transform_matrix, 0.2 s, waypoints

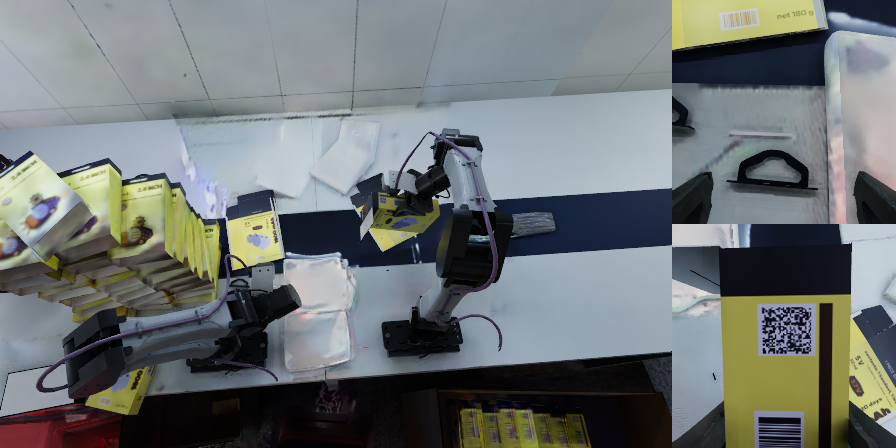R 297 -207 190, 3 56 -83, 100 -8 -1, 44. L 135 141 52, 56 -2 -83, 1 -100 3, 73. Camera -145 -22 968, 46 -3 -89, -8 -100 -1
right matrix: 0.072 0.997 0.031 0.297 0.823 -0.077 0.562 -0.207 0.563 -0.015 -0.826 0.190; gripper: 0.044
left matrix: 0.826 0.012 0.564 0.135 0.028 -0.999 -0.020 0.141 0.563 0.032 -0.826 0.052; gripper: 0.073

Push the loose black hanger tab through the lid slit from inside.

right matrix: 0.074 0.997 0.038 0.297 0.825 -0.082 0.559 -0.207 0.561 -0.010 -0.828 0.189; gripper: 0.033
left matrix: 0.826 0.013 0.564 0.135 0.010 -1.000 0.009 0.149 0.564 -0.002 -0.826 0.049; gripper: 0.074
